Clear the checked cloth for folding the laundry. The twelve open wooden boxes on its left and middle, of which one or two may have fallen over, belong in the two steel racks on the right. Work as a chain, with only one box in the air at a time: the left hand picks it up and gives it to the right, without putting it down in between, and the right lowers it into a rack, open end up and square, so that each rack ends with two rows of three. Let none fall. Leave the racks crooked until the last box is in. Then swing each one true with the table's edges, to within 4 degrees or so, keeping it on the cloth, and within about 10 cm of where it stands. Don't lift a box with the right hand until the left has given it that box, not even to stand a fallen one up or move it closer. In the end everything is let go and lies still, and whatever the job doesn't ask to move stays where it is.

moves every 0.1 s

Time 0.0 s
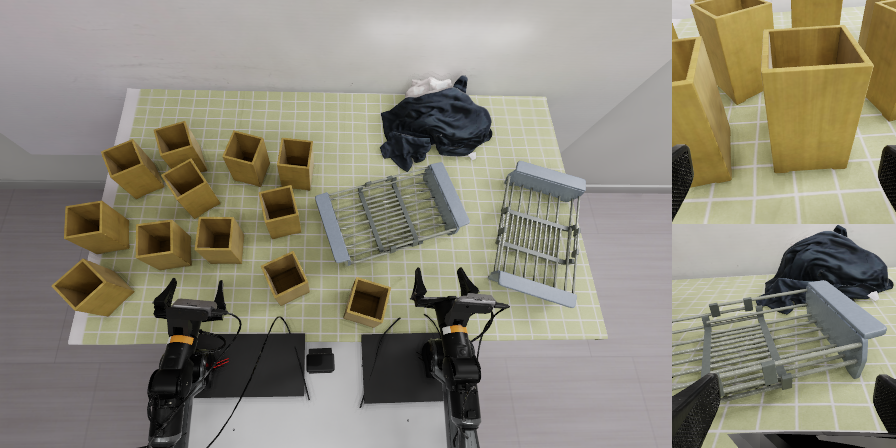C569 R570716301497524597600507501100 L425715290502536593600507495100

L501489500501500500460
L502477501501500500460
L503461502499501500460
L505451503498502499464
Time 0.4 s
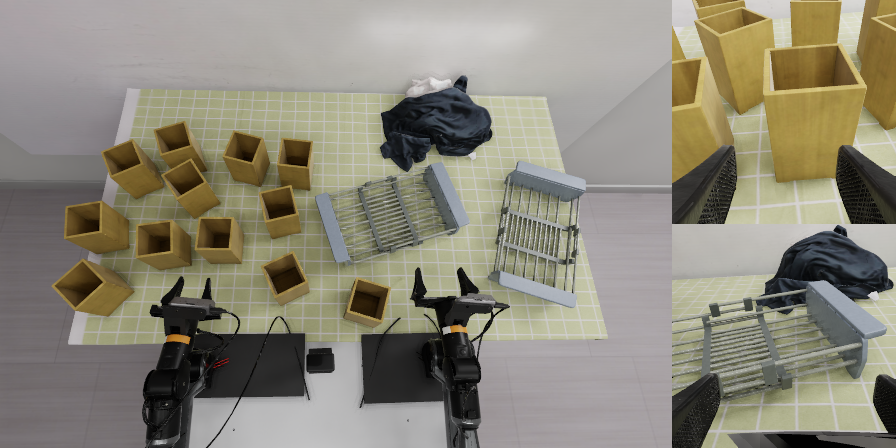C569 R570716301497524597600507501100 L426707290502536593600508495046

L505451511490501499477
L503454520484500499492
L505468528479501500500
L506479531478502500500
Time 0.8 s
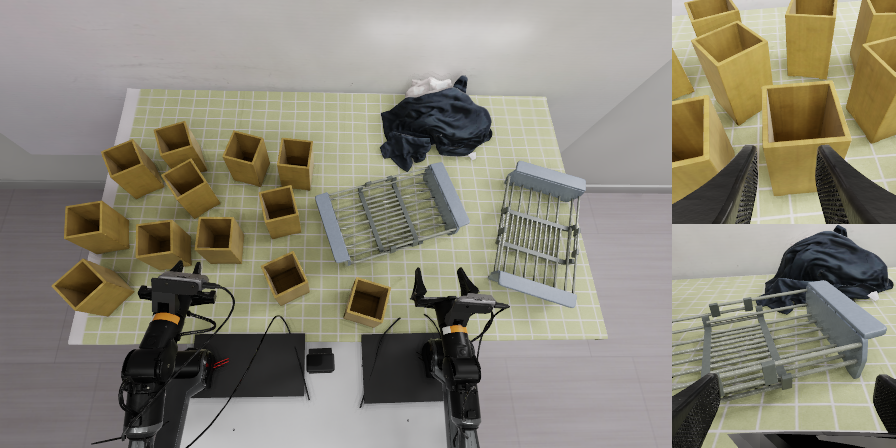C569 R570716301497524597600507501100 L427693296504552585600506492031

L514489527478506501500
L522491522480511501500
L531494514483516502500
L536497508486519502500
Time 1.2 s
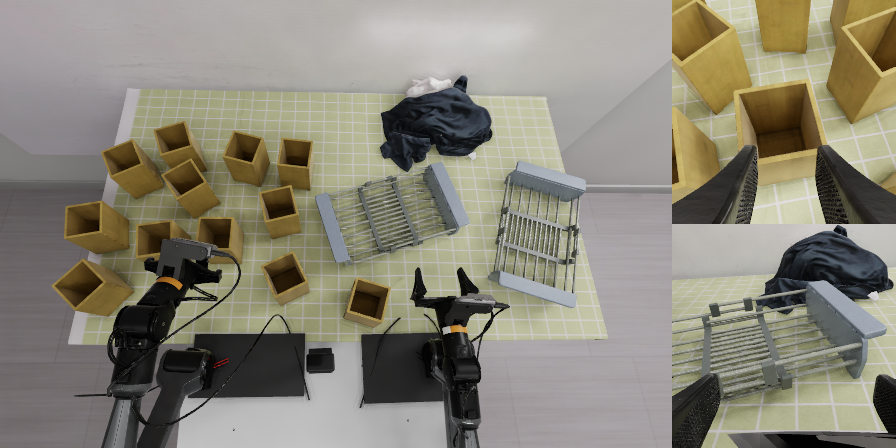C569 R570716301497524597600507501100 L433690303512570570598504479031

L542499502489521502500
L544500498491522501500
L544500495492523501500
L544500493493523501500
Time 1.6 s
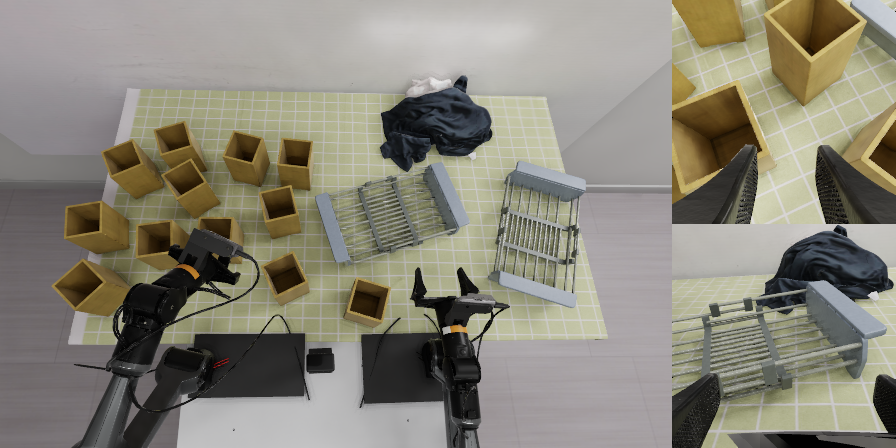C569 R570716301497524597600507501100 L446690304526577558589503455031

L545501491494524502500
L546501490495524502500
L546502489496524502500
L546502488496524501500
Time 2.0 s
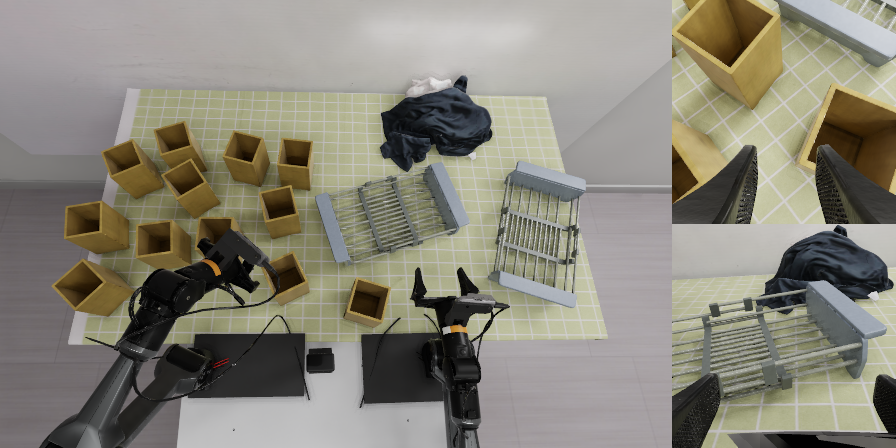C569 R570716301497524597600507501100 L460691301538581544574502433031

L546502486496524501500
L546502485497524501500
L532501490498516501500
L531500489498516501500
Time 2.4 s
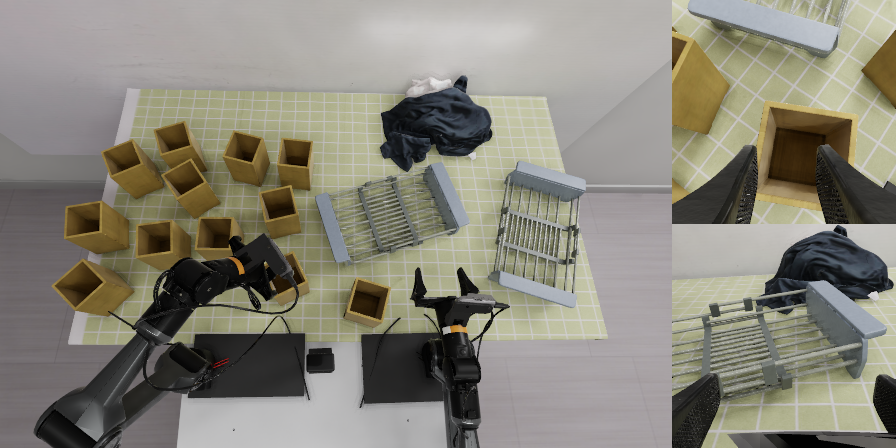C569 R570716301497524597600507501100 L472693299544584531556501417031

L536500487497518501500
L529500489498515501500
L531501487498516501500
L535502485498519501500
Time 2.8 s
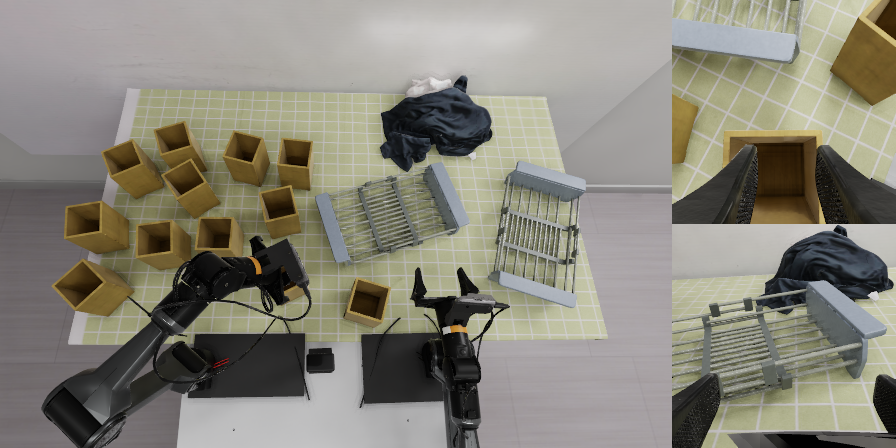C569 R570716301497524597600507501100 L482694296547586521540501408031

L529501488498515500500
L531502486498516500500
L535502483498518501500
L529501486498515501500
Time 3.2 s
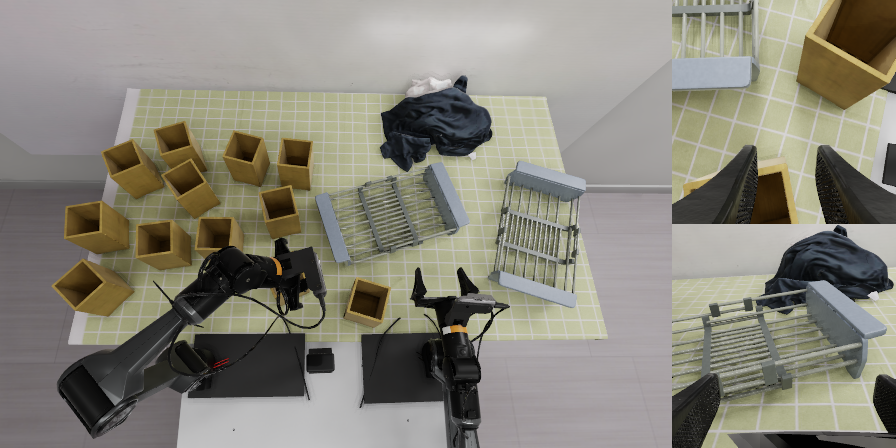C569 R570716301497524597600507501100 L492695293549587511522500403031

L530502483498516501500
L534503481498519501500
L528502484498515500500
L529503481498517500500
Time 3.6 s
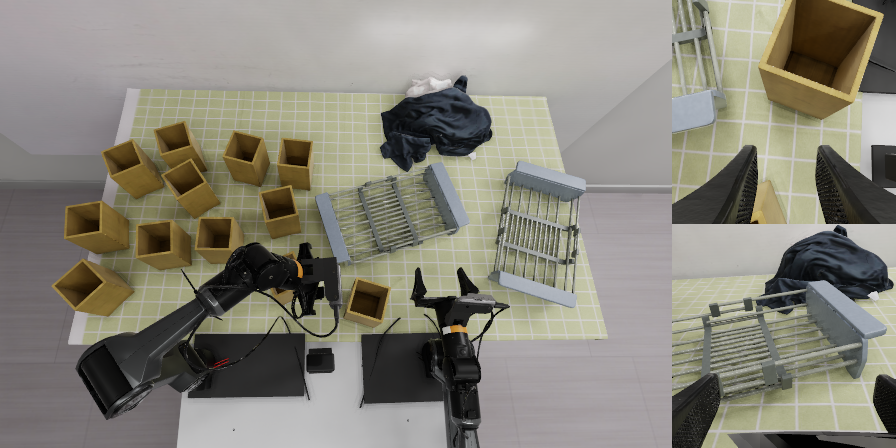C569 R570716301497524597600507501100 L501697289548588501504499400031

L531504478498519501500
L525503481499515501500
L522504480499515500500
L519504479499514500500
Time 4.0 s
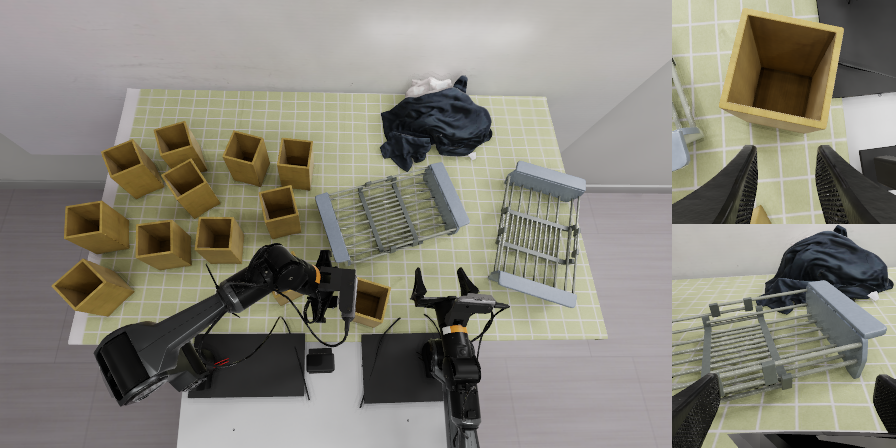C569 R570716301497524597600507501100 L509699284547588492487498401031

L519504479499514500500
L516502482499511500500
L512504486499508499500
L510505488499506499500
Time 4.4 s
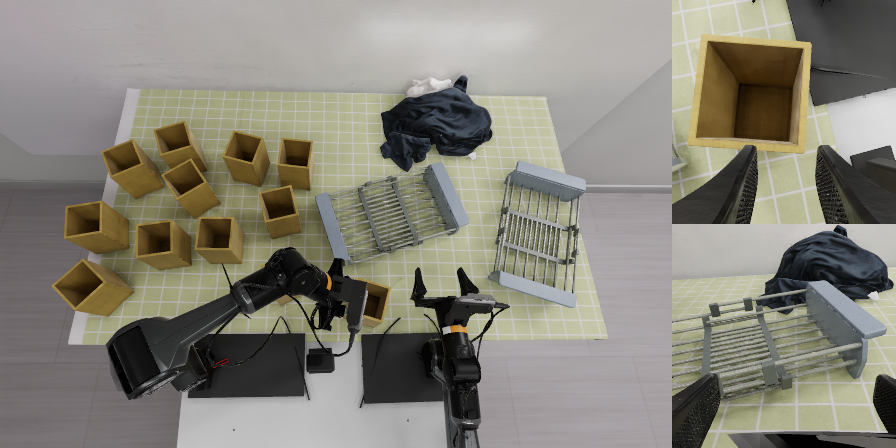C569 R570716301497524597600507501100 L513700280545588487477498403031

L508506489499504499500
L508507491499503499500
L508507492499503499500
L507508492499503499500
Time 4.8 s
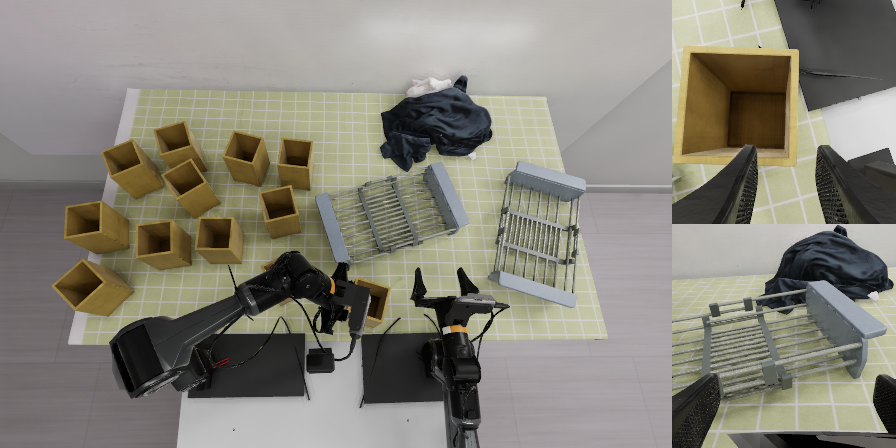C569 R570716301497524597600507501100 L515702277545588485472498404031

L507508492
L506506493
L505504495
L504503496
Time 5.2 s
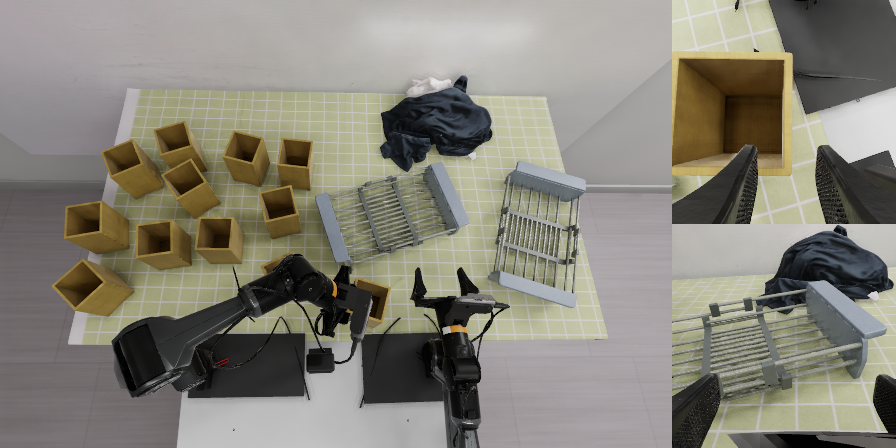C569 R570716301497524597600507501100 L516703276545588485471499404031

L503502497
L503502497
L502502497
L501501498
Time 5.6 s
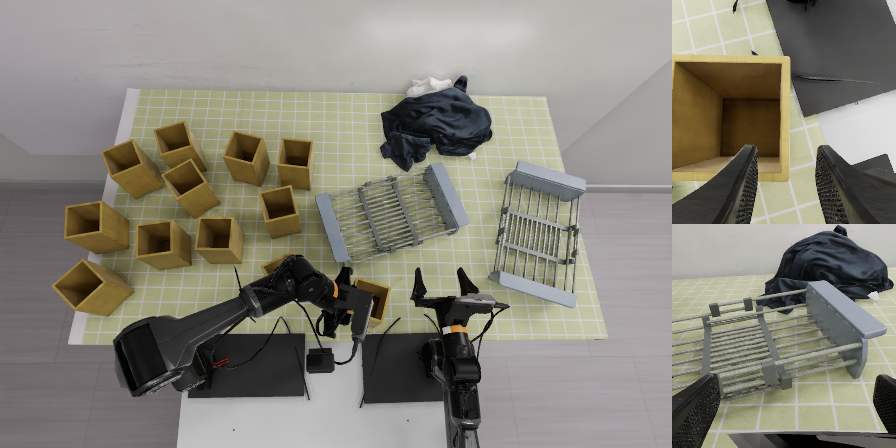C569 R570716301497524597600507501100 L517704276545588484471498404031

hold
hold
hold
L507508499
L513516497500501500500
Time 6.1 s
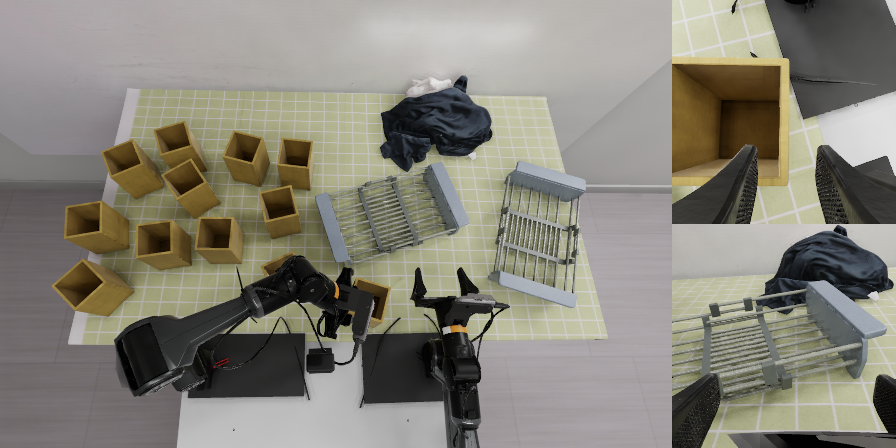C569 R570716301497524597600507501100 L518705275545588484471498404031

L511514497
L509514498
L508514498
L509514498
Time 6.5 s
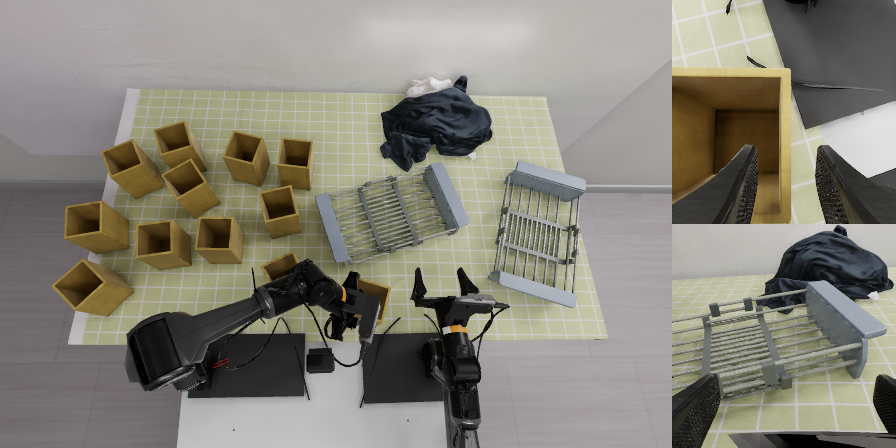C569 R570716301497524597600507501100 L521711274545588483470497405031

L507512498
L506510499
L505508499
L505507499
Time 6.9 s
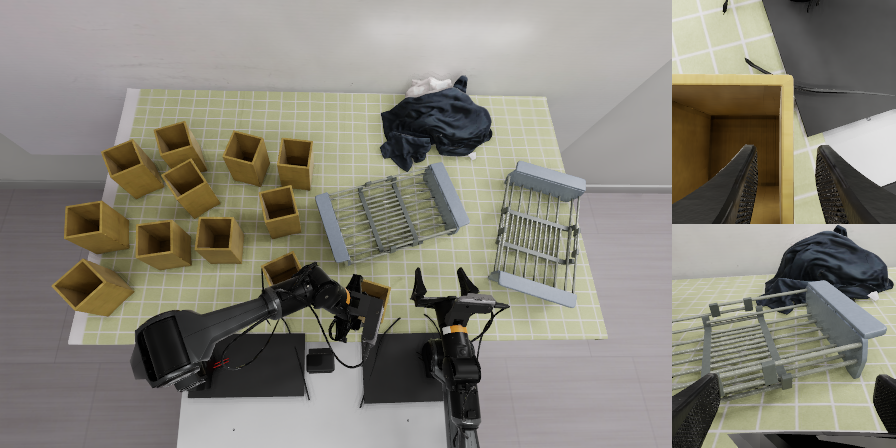C569 R570716301497524597600507501100 L523714274545588483470497405031

L504507499
L503505499
L503504499
L503504499
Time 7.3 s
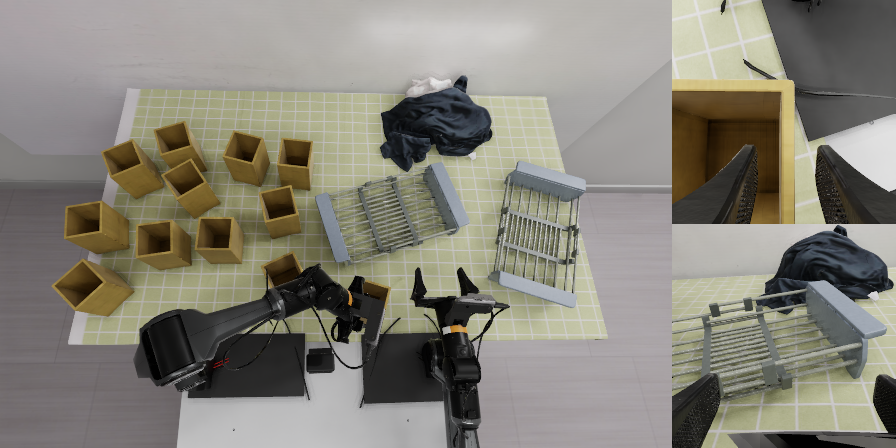C569 R570716301497524597600507501100 L524716273545588484470497405031

L502503500
hold
hold
hold
hold
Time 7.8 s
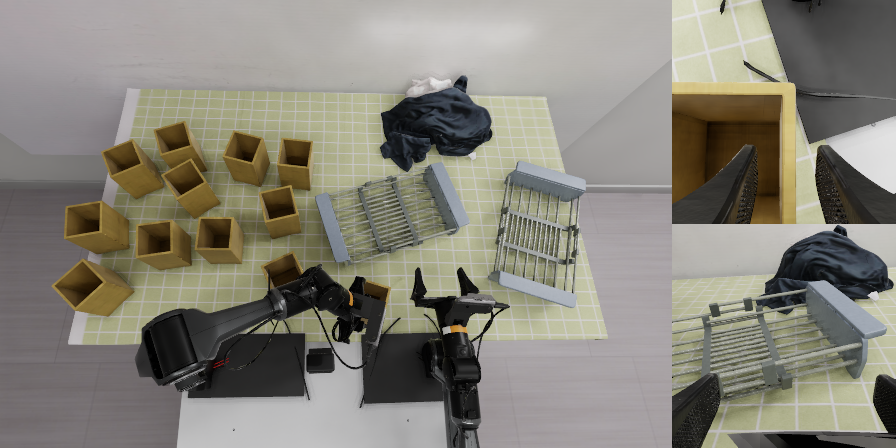C569 R570716301497524597600507501100 L525717273545588484470497405031

L500500500500500500470
L500500500500500500470
L500500500500500500485
L500500500500500500495
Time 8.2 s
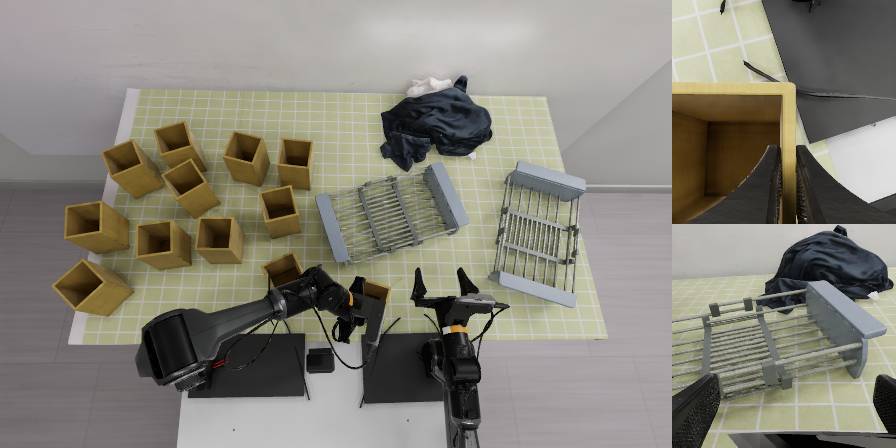C569 R570716301497524597600507501100 L525717273545588484470498405006

L500500500500500500495
L499500500500500500495
R500488500500500500460 L499493500
R499477499500500500460 L499487500
R498463499496499500460 L499476500
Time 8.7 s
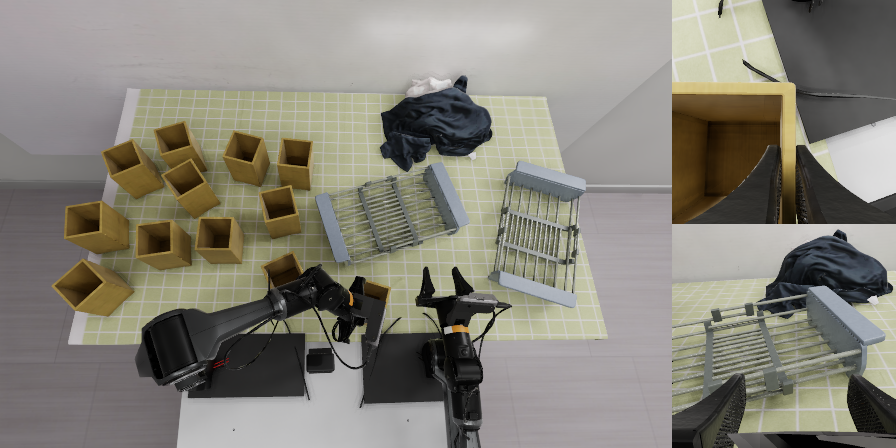C569 R570714301497524597600507501066 L525717273545588484470498405006

R498455499492499499465 L499465501499500498495
R498458504485499500478 L494455506497500494495
R499465509480500500493 L489448512495499490495
R500479516477500500500 L485448519496499488495
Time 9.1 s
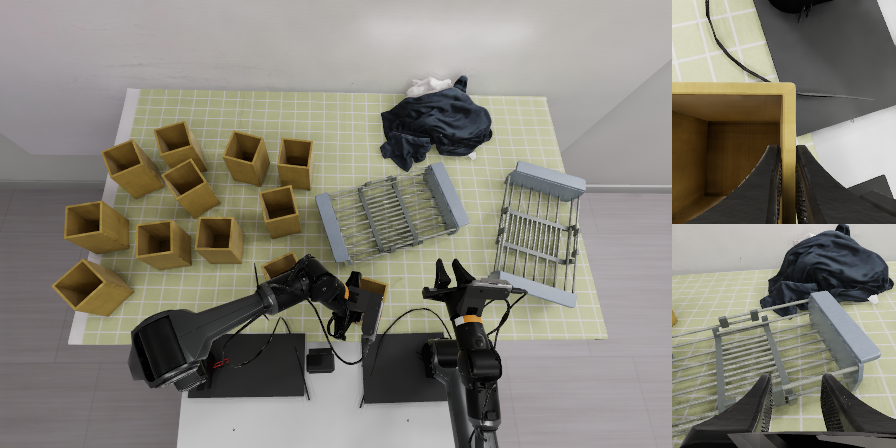C569 R569698302497540592600508500031 L521707275546586478471492405006

R500489521477500500500 L483450522498500487495
R500497515484500499500 L489462515500501490495
R497497516485497498500 L489465518504502491495
R495495519483495496500 L487465523507502491495
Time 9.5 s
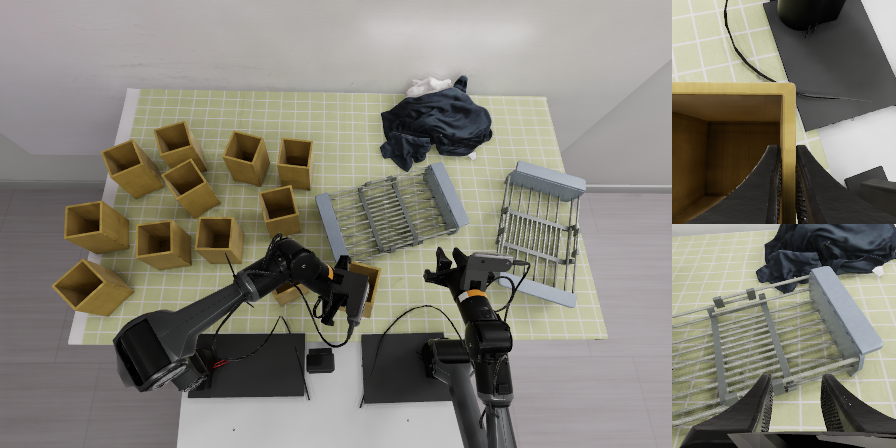C569 R568696307497558582600507500031 L516699281553582477470493405006

R495495516487495496500 L490469519507502492495
R491493515490492494500 L490470524510502492495
R487492515491487491500 L490469530512502492495
R490493512493489492500 L493473523510502493495
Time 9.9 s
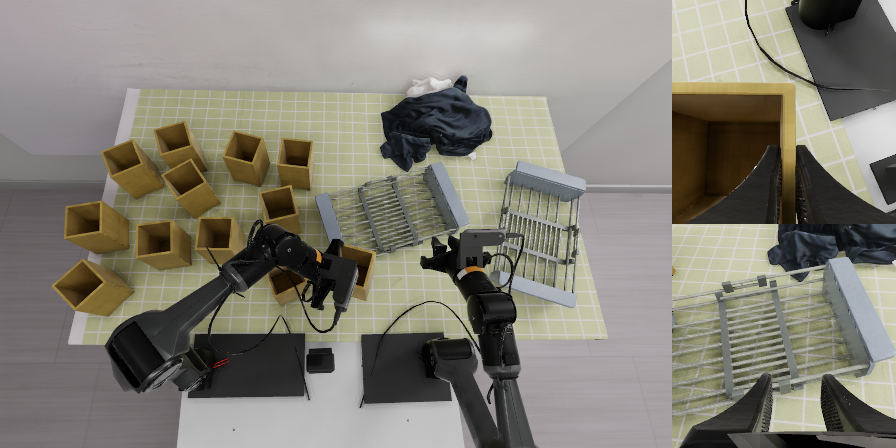C569 R565694312493567574600501508031 L513693289557580483469502405006

R488493510496487490500 L495476529512503493495
R484493509498485489500 L496478534515504494495
R487494507499488491500 L497481526512504495495
R488493507501487489500 L499486531513504495495
